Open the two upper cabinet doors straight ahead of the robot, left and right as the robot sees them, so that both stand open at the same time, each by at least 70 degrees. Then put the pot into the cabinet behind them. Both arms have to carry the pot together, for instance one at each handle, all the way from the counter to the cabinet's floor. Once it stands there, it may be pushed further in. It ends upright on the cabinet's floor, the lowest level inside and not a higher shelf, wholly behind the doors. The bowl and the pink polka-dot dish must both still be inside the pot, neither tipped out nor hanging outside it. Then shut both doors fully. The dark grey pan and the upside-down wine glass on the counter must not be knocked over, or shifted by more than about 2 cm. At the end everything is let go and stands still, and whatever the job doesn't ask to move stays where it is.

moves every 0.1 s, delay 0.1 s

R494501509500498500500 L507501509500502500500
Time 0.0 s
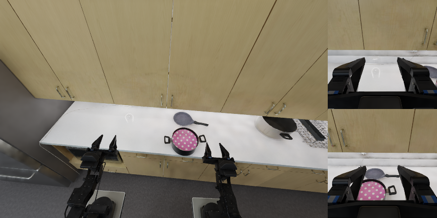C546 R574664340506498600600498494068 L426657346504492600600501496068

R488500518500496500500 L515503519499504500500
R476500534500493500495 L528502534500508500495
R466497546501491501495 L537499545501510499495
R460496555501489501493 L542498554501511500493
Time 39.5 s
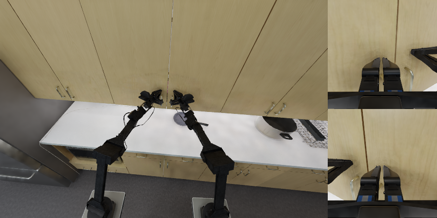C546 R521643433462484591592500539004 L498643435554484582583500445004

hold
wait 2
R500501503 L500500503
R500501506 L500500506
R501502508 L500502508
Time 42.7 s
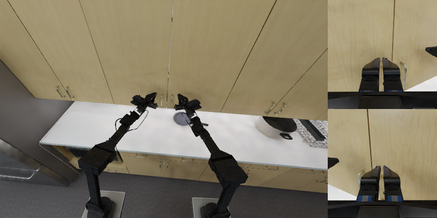C546 R527640420461481590592500539004 L489640423554480582583499445004

R500504501 L500506502
R500504501 L500505502
R500503501 L500504502
R500502501 L501504501
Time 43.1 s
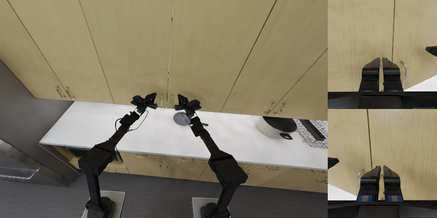C546 R527641420461481590592500539004 L489641423554481582583500445004

R500502501 L501504501
R499502501 L501504501
R500502501 L501504501
L501503501
R499502501 L501502501
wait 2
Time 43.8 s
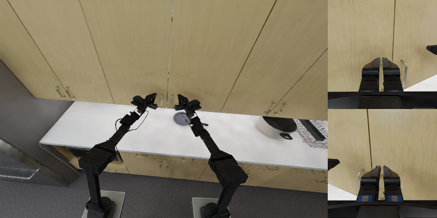C546 R527641420461481590592500539004 L489642424554481582583499445004

hold
hold
hold
hold
hold
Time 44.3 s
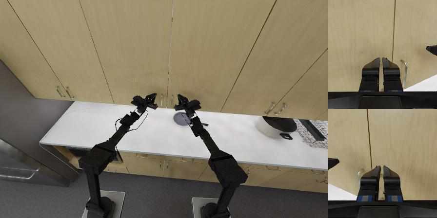C546 R527641420461482590592500539004 L489642424554481582583499445004

hold
hold
hold
hold
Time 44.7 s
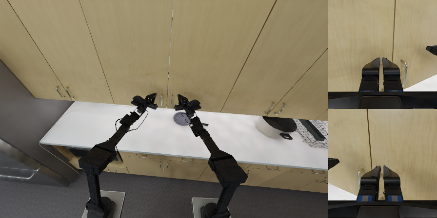C546 R527641420461482590592500539004 L489642424554482582583499445004

hold
hold
hold
L501498499
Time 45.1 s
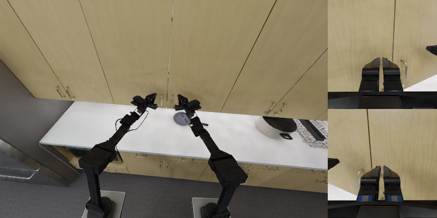C546 R527641420461482590592500539004 L489642424554482582583499445004

hold
hold
hold
hold
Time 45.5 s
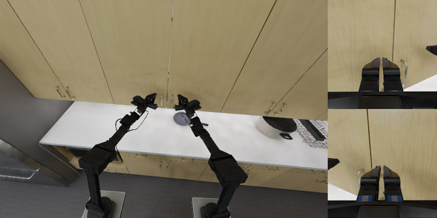C546 R527641420461482590592500539004 L489642424554482582583499445004

done
